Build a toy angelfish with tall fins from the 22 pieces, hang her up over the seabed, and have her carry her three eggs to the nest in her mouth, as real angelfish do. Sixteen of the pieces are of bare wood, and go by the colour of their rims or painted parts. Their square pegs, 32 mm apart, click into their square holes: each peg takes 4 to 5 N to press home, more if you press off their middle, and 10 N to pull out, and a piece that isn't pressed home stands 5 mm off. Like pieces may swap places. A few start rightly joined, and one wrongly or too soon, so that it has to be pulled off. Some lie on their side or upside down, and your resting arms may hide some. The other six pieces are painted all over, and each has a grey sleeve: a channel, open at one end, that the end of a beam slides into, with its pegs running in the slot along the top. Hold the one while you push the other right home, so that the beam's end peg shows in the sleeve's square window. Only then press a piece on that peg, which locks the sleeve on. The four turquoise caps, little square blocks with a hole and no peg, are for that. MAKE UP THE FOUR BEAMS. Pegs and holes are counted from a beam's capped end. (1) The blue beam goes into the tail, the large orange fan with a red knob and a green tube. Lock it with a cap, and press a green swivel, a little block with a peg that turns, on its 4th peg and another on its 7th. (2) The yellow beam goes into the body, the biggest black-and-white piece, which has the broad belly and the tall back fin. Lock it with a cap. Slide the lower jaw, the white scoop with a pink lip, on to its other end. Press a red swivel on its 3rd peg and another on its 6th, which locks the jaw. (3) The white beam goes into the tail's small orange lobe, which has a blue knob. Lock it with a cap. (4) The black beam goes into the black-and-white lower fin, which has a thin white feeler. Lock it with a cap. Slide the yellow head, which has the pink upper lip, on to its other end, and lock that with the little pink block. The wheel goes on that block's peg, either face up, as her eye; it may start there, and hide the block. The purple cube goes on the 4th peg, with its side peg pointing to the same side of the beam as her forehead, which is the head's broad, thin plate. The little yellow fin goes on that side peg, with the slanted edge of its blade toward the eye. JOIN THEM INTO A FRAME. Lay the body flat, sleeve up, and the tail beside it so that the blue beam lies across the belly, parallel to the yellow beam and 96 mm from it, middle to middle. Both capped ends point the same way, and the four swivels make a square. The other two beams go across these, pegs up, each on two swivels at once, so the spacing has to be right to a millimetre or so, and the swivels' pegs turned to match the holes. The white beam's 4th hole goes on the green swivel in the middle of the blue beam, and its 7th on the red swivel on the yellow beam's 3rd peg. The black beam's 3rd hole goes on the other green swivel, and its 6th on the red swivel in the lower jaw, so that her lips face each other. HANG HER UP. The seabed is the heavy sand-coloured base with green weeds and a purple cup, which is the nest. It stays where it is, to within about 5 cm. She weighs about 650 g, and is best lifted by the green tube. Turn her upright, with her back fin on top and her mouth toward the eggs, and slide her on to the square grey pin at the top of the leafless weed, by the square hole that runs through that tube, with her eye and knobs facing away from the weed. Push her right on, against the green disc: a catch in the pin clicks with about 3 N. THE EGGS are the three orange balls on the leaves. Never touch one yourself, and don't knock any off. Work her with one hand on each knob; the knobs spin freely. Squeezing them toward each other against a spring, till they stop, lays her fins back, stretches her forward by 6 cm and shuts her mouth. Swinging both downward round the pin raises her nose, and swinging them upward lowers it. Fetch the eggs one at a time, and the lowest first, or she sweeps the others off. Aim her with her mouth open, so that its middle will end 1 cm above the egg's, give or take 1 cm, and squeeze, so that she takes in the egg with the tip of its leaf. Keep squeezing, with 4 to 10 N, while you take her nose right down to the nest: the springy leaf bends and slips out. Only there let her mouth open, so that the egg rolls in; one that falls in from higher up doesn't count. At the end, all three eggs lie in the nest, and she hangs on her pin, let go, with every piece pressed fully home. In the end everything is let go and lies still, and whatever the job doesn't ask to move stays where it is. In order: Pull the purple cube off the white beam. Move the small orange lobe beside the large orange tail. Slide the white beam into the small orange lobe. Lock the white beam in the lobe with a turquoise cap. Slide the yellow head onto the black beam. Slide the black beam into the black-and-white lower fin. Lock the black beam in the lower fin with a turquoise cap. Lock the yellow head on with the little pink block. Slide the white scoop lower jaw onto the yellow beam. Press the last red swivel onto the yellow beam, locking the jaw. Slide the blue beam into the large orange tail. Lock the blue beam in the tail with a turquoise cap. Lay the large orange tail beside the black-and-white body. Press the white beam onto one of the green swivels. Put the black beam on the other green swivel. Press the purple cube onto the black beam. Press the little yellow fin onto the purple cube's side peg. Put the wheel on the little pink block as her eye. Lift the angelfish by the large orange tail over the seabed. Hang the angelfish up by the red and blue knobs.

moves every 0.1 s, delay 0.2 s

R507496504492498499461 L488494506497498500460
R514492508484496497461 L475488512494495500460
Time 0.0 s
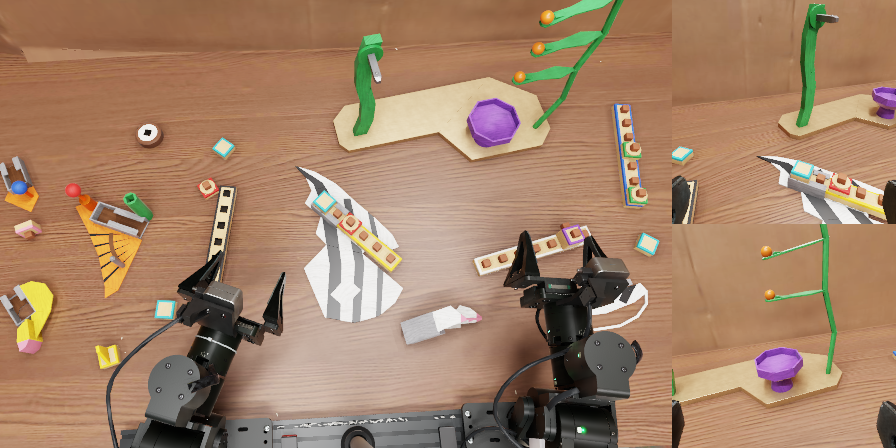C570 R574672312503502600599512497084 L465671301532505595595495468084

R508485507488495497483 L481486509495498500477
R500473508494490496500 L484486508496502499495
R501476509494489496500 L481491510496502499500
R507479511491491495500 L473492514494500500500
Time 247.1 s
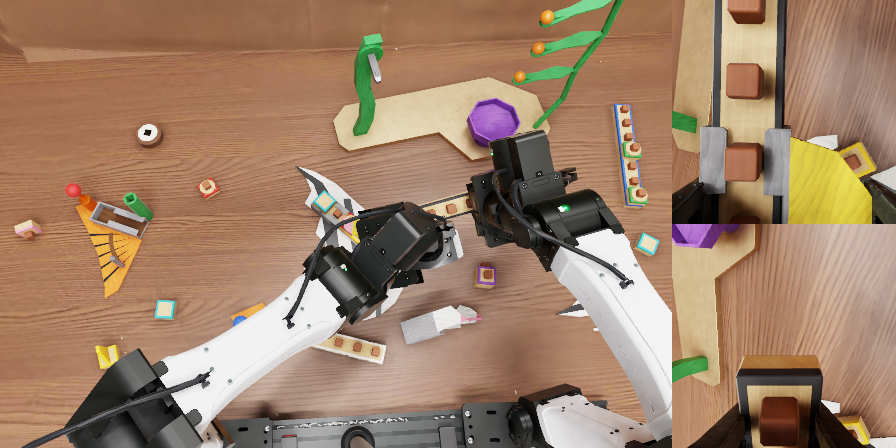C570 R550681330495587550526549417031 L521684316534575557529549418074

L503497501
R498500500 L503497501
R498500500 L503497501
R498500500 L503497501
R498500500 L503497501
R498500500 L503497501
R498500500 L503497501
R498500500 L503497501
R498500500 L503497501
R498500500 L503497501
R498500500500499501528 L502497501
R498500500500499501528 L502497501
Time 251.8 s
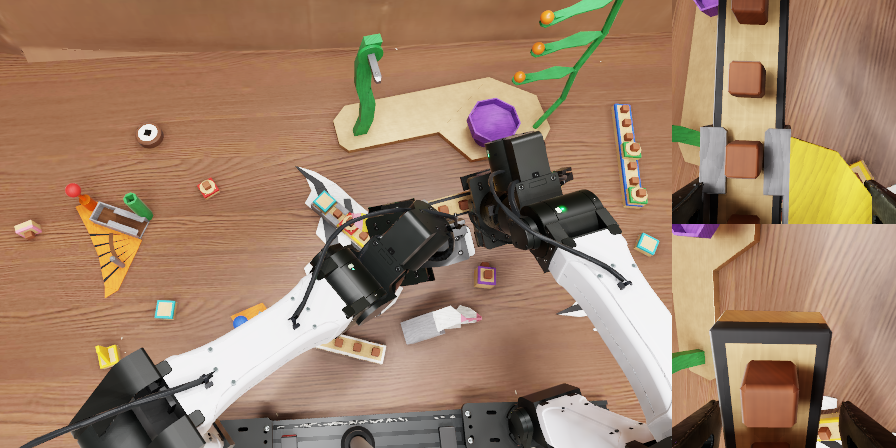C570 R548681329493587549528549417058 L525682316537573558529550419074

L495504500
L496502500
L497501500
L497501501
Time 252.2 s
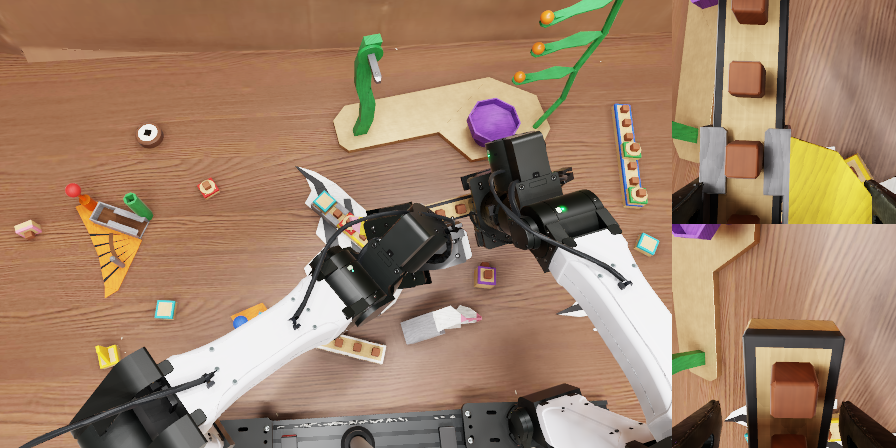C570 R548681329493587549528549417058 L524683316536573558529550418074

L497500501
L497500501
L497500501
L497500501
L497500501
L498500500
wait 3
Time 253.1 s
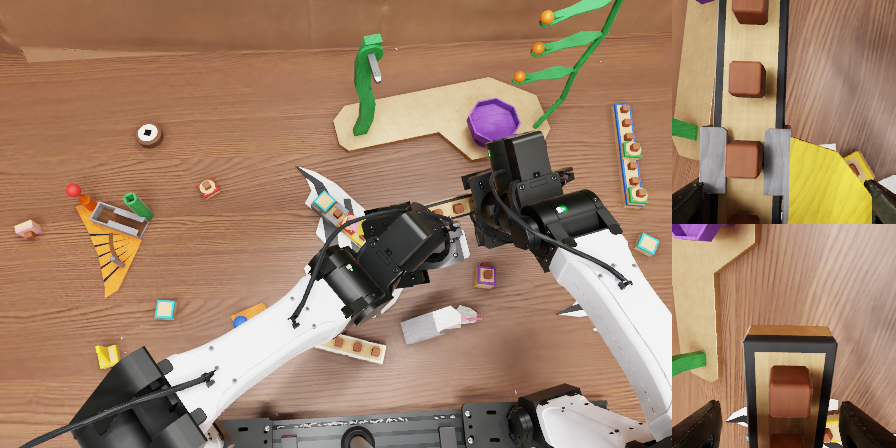C570 R548681329494587549528548417058 L523683316535574557529550418074

R499477493502500500500
R499455487503500500500
R512451486503500498500
R525457491504501496500
R531476490499500494500
R535490489496499492500
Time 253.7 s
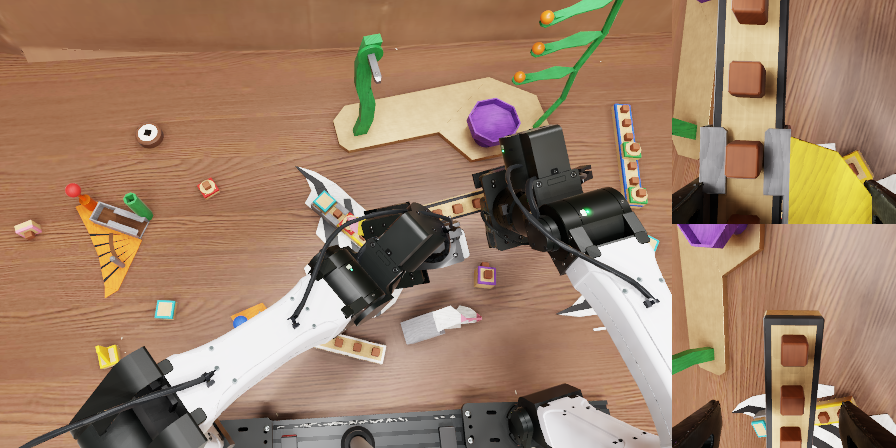C570 R554669325497587549526548416058 L523683316535574557529549418074

R537494489496498492500
R539496488496497492500
R526495491498496494500
R525495490498495494500
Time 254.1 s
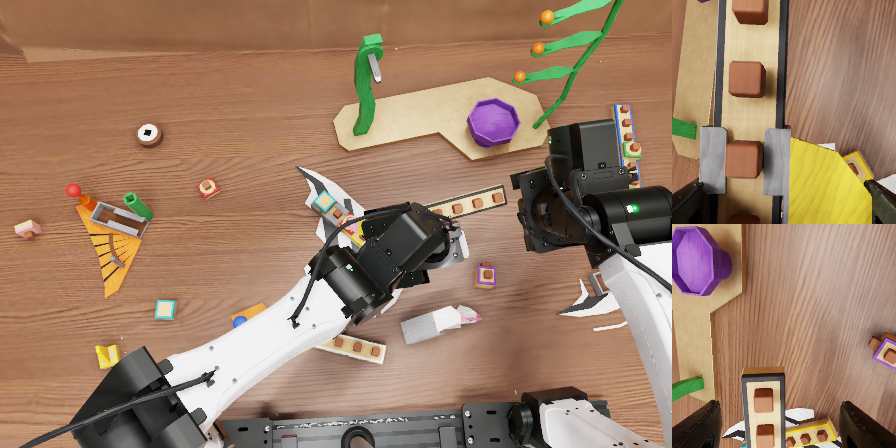C570 R568669322506590544525541412058 L523683316535574557529549418074

R529497488497496494500
R536499486495497493500
R524499489496495495500
R524500489495495495500
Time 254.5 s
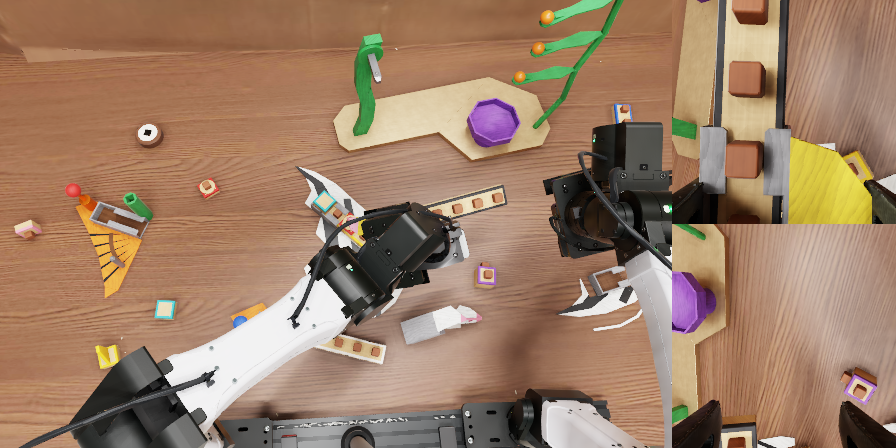C570 R580669319513591541526536411058 L523683316535574557529549418074

R528500488495495494500
R535501486494496493500
R524501490495495495500
R525502490494495495500
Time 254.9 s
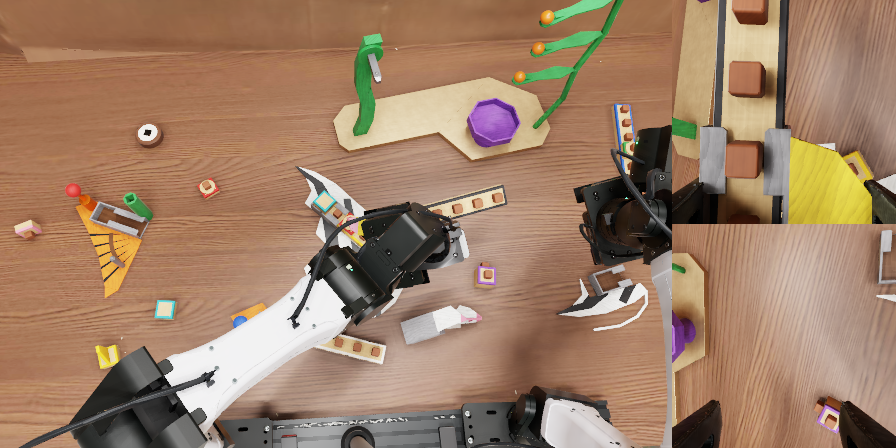C570 R591670316519591537527532409058 L523683316535574557529549418074

R530504489493496494500
R537505488492497493500
R527503492493496495500
R527507493494496494500
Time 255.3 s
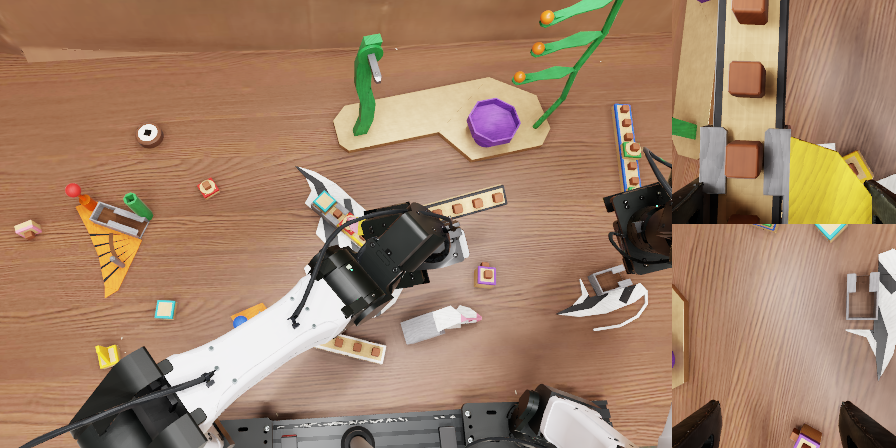C570 R600671313524592533528526407058 L523683316535574557529549418074

R530511494495496493500
R536517491494498493500
R527534489490498494500
R517548488488498495500
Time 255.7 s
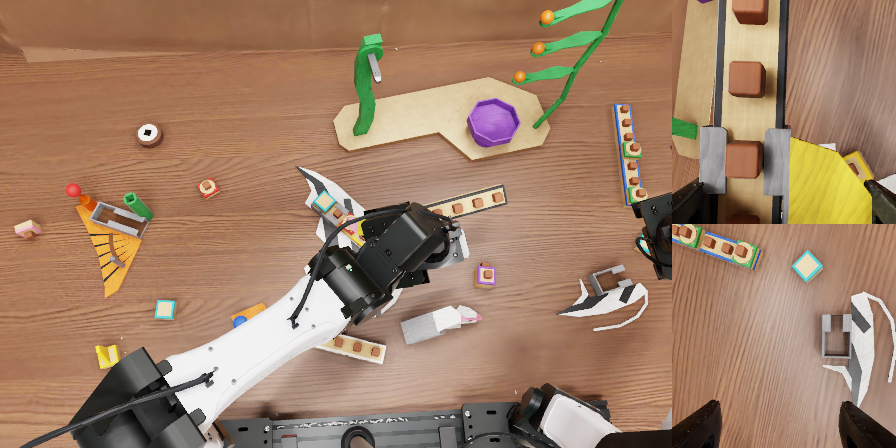C570 R613672312533589531529522407058 L523683316535574557529550418074

R511554488488498495500
R506539488490498497500
R501539489490499497500
R499543493491500496500
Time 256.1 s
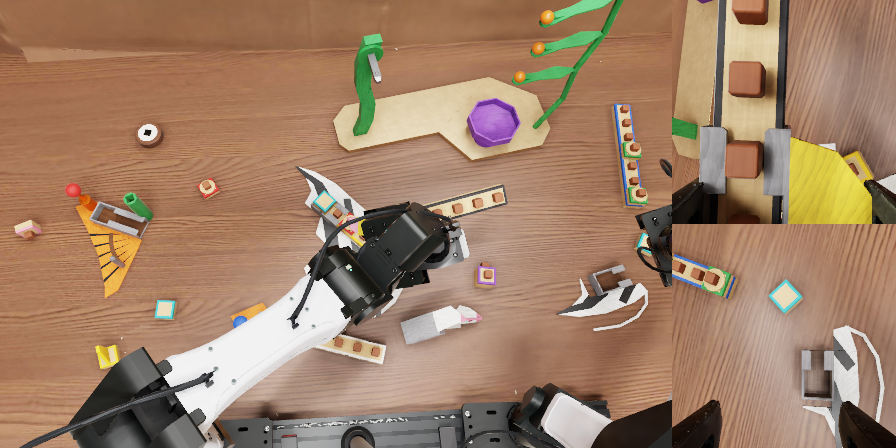C570 R618683310538589526530515406058 L523683316535574557529550418074

R497552491489501496500
R494553491489501497500
R494546491490501497500
R494539491492501497500
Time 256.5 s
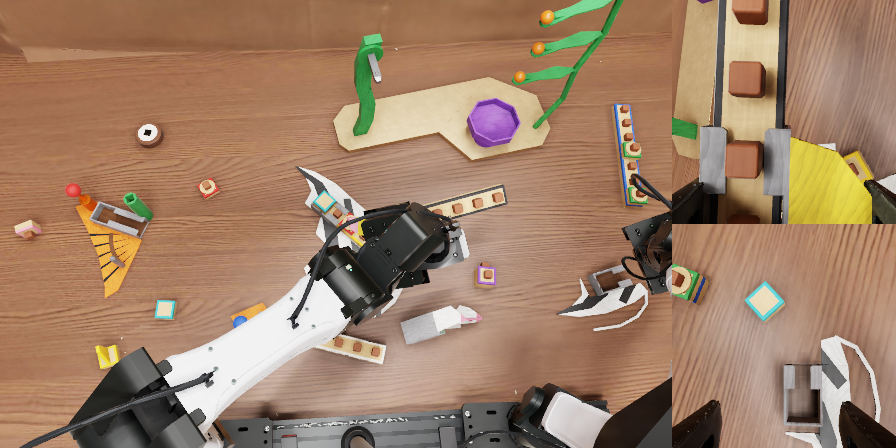C570 R620697310545587521530508405058 L523683316535574557529550418074

R494530491493501498500
R494526491493501499500
R494524493494500500500
R493524493495499501500
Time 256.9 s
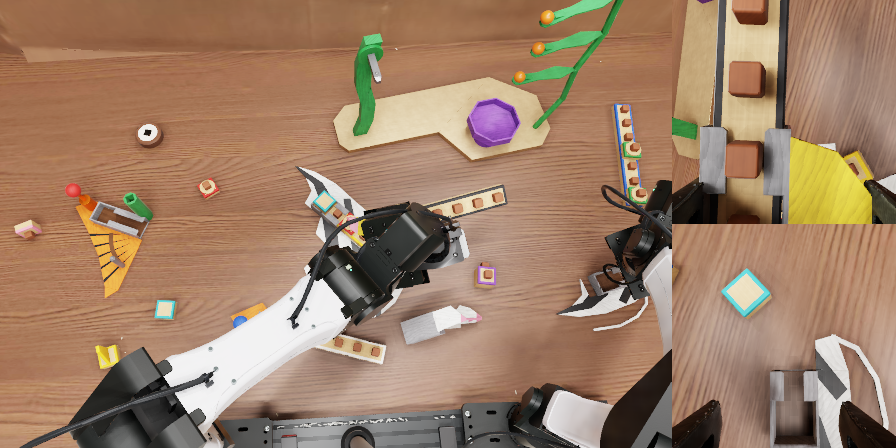C570 R620704309548586518528504404058 L523683316535574557529550418074

R492520493495499501500
R492518493495499502500
R492518494496499502500
R492520494496499502500
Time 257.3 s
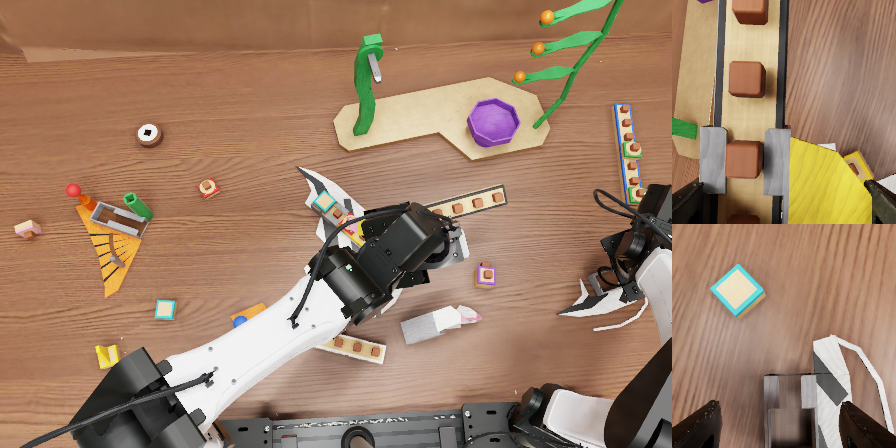C570 R620706309549585517528503404058 L523683316535574557529550418074

R492522493496499502500
R492521493495499502500
R491517492495499502500
R492514493496499502500
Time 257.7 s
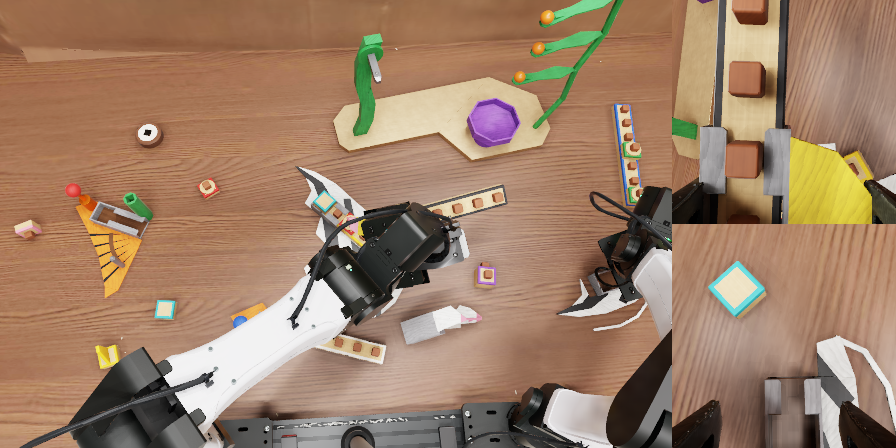C570 R621709309549585517528503404058 L523683316535574557529550418074

R492512494496499502500
R492511494496499502500
R492511494496499502500
R492511494496498502500
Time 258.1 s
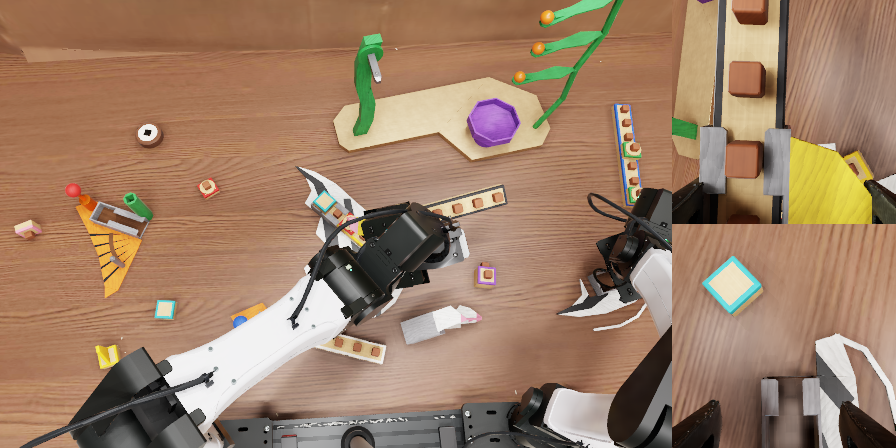C570 R621710309549585517528503404058 L523683316535574557529550418074

R492511494496498502500
R492511494496498502500
R492511494496498502500
R492511494496498502500
R493510495496499502500
R495506497
R497503498
R498502498
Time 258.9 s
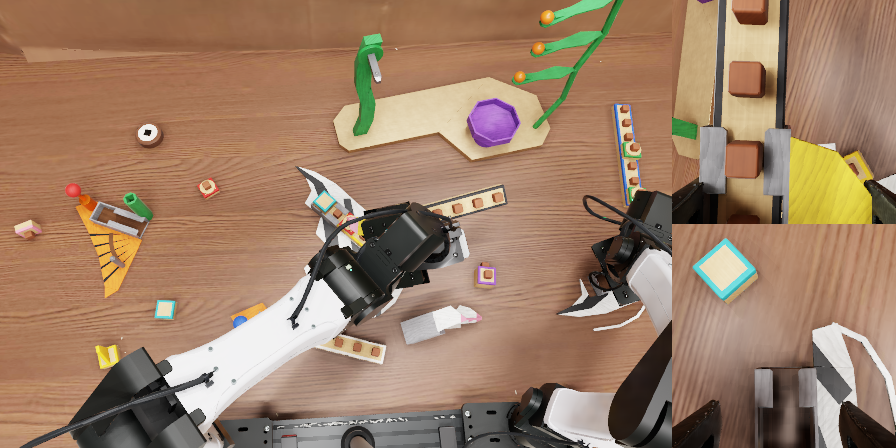C570 R619712308548586515529501404058 L523683316535574557529550418074

R499502498
R498502497
R499502497
R499502498
R498502498
R499502497
R499502497
R499502497
R499501498
R499508497499499500500
R500514497
R501517496
R501515496499498500500
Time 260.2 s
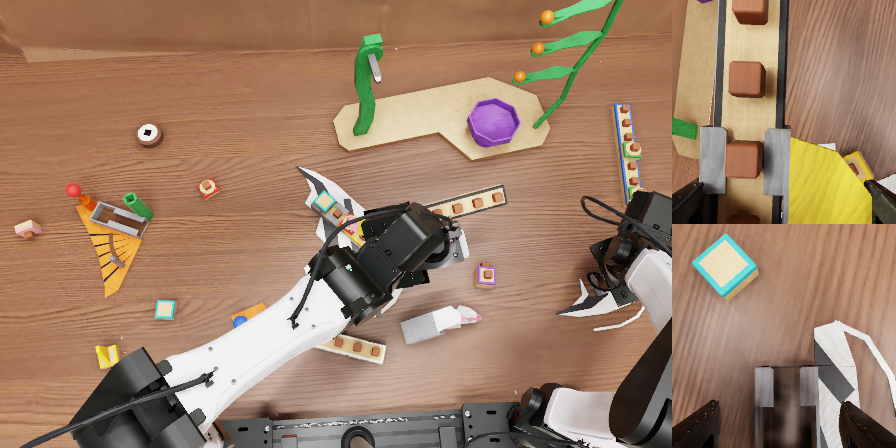C570 R619715308548586515529501404058 L523683316535574557529550418074

R501511497
R501510497
R501510498
R501508498
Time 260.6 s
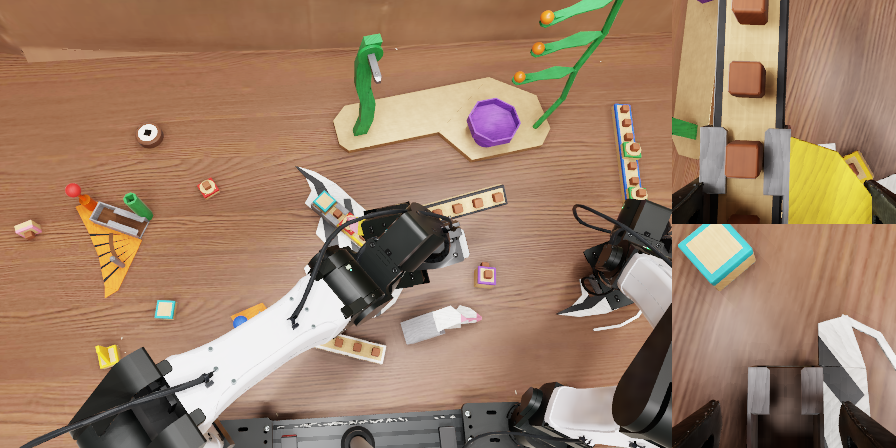C570 R619718308548586516531501405058 L523683316535574557529550418074

R500507498
R501507498
R501506498
R500505498
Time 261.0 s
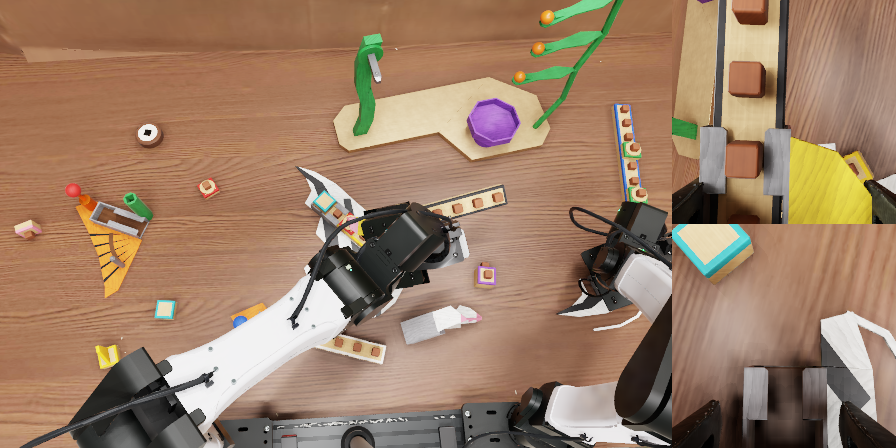C570 R619720308548586517531501405058 L523683316535574557529550418074

R501502499
R501502499
R501501499
R501501499
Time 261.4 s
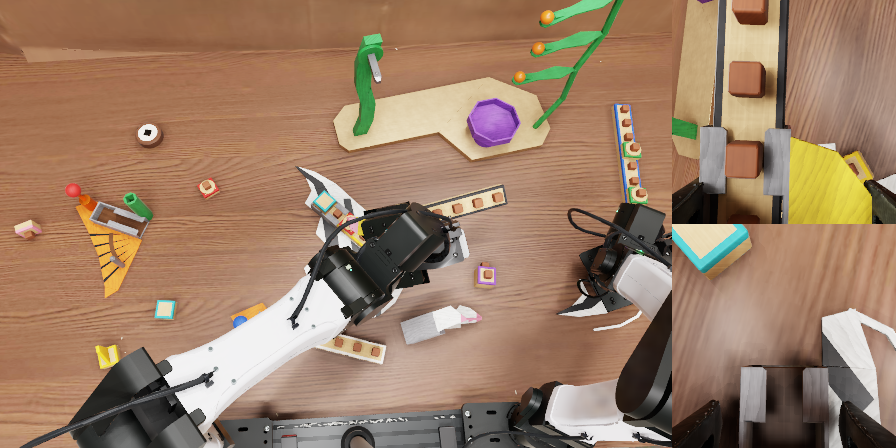C570 R619721308548586516531500405058 L523683316535574557529550418074

R501501498
R501501498
R501501499
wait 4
R501501499499500500460
R501501499500500500460
R501500500500501500463
R501500500500501500463
R501500499500501500463
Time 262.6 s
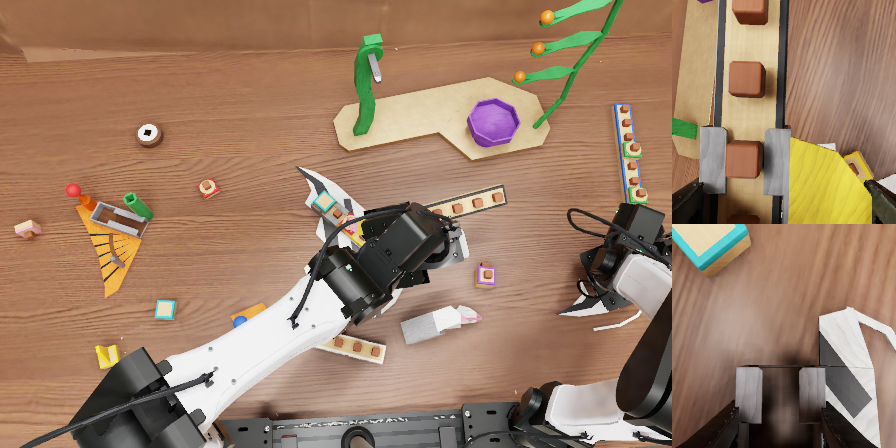C570 R619721308548586516531500405038 L523683316535574557529550418074

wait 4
R503477505502498499490 L497484506
R506455510503495499490 L494468512501500499490
R507446514504490498490 L484464513502499497490
R510444524507485497490 L475465510504499496490
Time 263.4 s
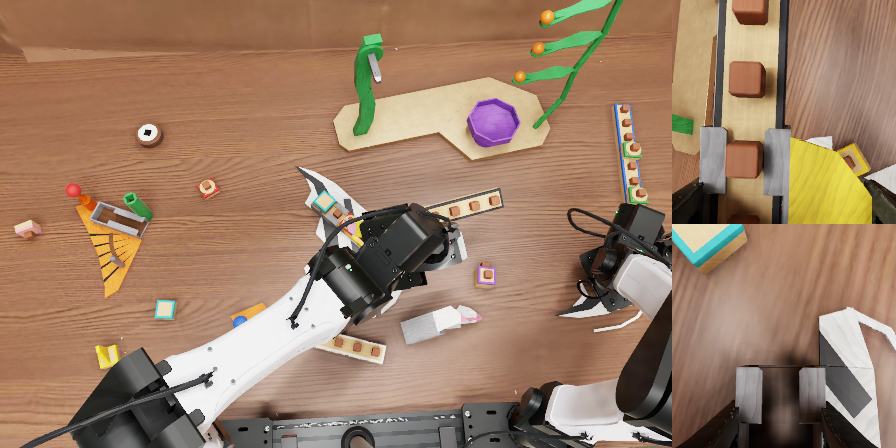C570 R617720304546588511532495405038 L521683315532577555528548417074

R505453519505482498490 L467477502502500498490
R501461513502481500490 L463492497
R499462513502480500490 L460505494498501503490
R500460514502479500490 L459509492497502504490
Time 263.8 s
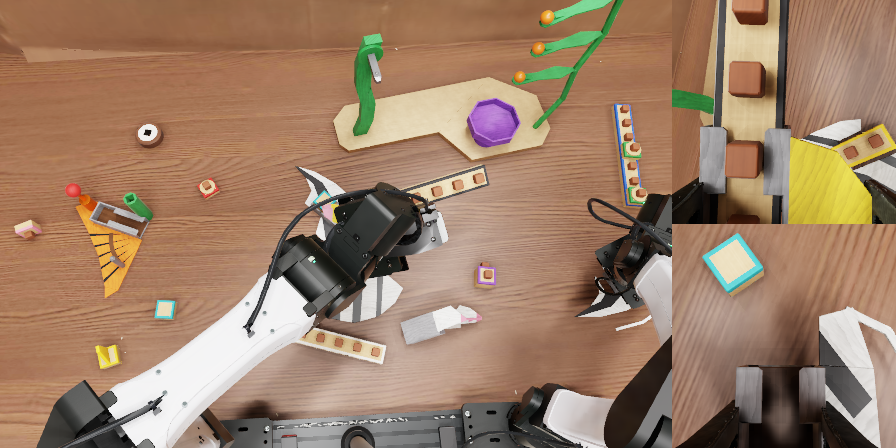C570 R619708306544588518544496410038 L511672318534572560533550420074

R499460514502478499490 L460507493498502503490
R499459514503478499490 L460506493498502503490
R498459513503478499490 L461506492498502503490
R497459513503478499490 L461507492497502503490
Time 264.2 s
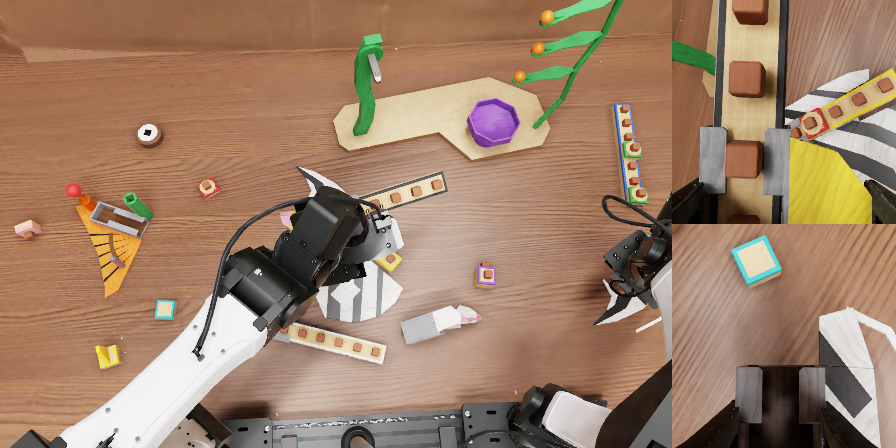C570 R618701306538590521560494420038 L495674315530575559533550420074

R496459513504478499490 L461507492497503503490
R496459512504478499490 L462507493498503502490
R494458512504478499490 L463508492498504502490
R493458512504478498490 L463509491497504502490
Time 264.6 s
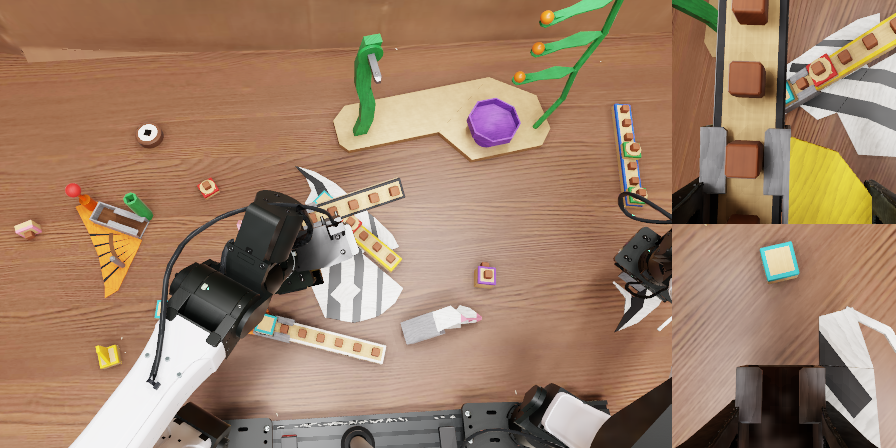C570 R617694306532592524574492433038 L480675312526577558534549420074

R493459512505478498490 L467509492497505502490
R491454513505476498490 L473513494498505502490
R489450514506473498490 L479517495498506501490
R485447517507471498490 L496516498497505501490
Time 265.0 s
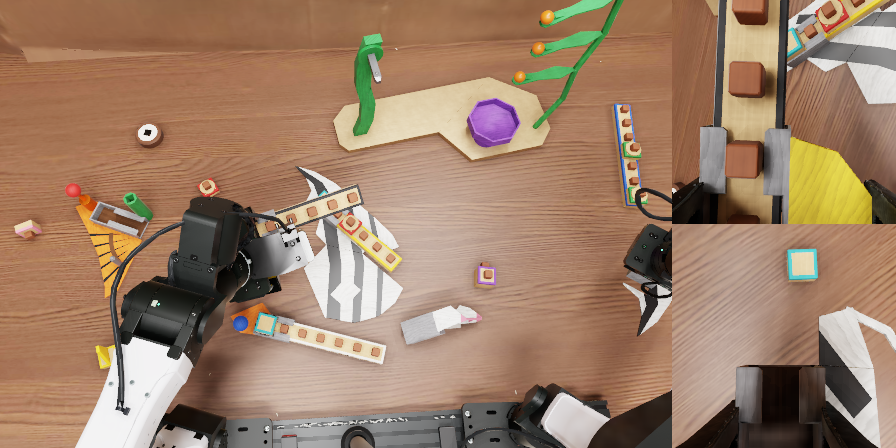C570 R614685306524593527587492451038 L465677309523579557534549420074

R481448517507470498490 L512510502498505500490
R475453518507469497490 L521506505499504499490
R470457519508469497490 L522507507
R463466519508468498490 L520506508
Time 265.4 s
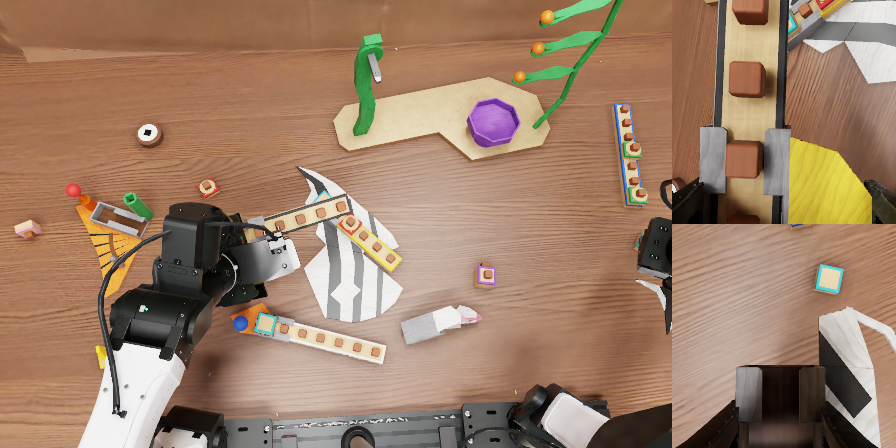C570 R611676307516593532596493472038 L466679309525579556530549418074

R459472519508468498490 L520504509498498500490
R456477519508469498490 L513501509499497500490
R456479518508469498490 L507498510500497500490
R456480516509470499490 L503495510501497500490
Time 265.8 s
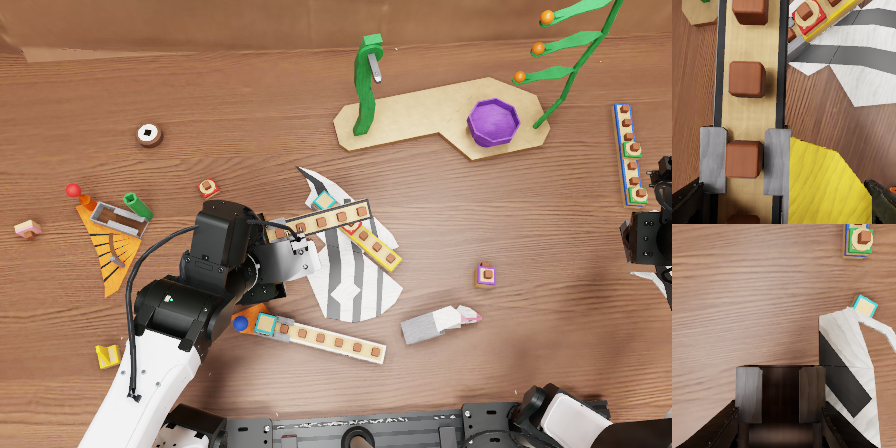C570 R599672312505593536600492505038 L472682309526581553528547416074

R455481515508470499490 L503494510
R454483514508470500490 L504494509
R454484513508471500490 L504495509
R455484512509471500490 L504495509
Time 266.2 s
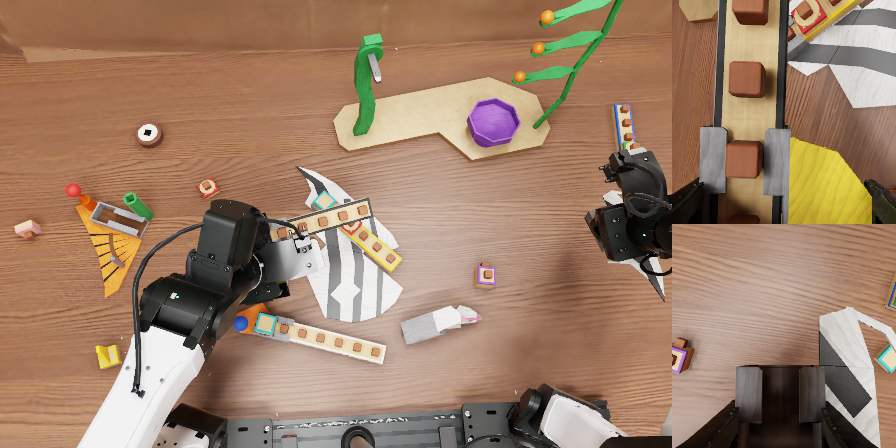C570 R588671316496592539594490533038 L472682310525581554529547417074

R454485512509471500490 L504495509
R454485513509471500490 L504495509
R454486513509471501490 L504495508
R455486513510471501490 L504495508
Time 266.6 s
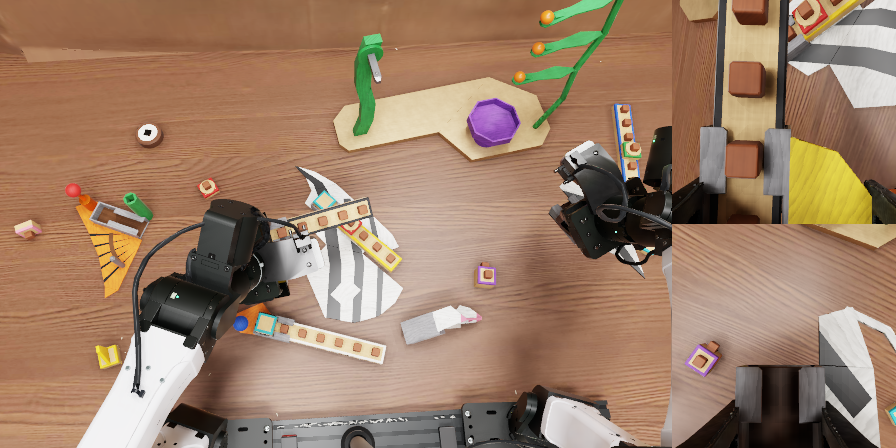C570 R575670319486591540581487558038 L472682310525581554529547417074

R455487514510471502490 L503496506
R454489513509470502490 L503497506
R453490513508470502490 L503497506
R453488514509470502490 L503497505
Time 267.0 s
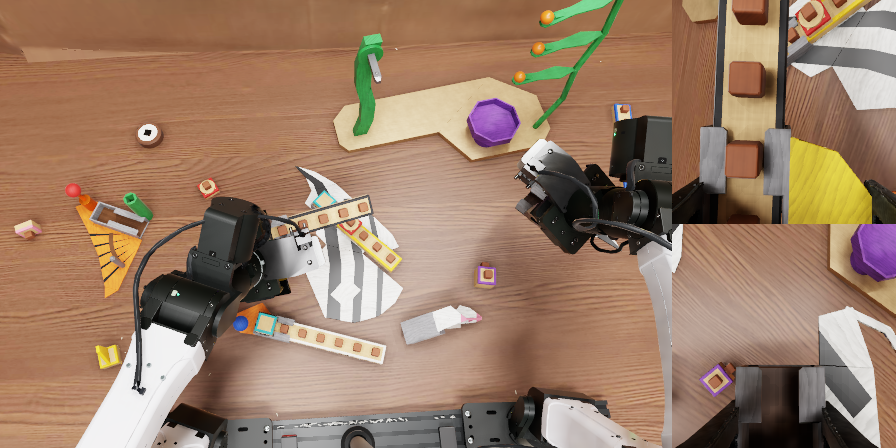C570 R565670322477589540564483575038 L472681310525580554529547417074

R453485514511471502490 L503497505
R453483515512471503490 L503497505
R453482514512471503490 L503497505
R453483514512471503490 L503497505
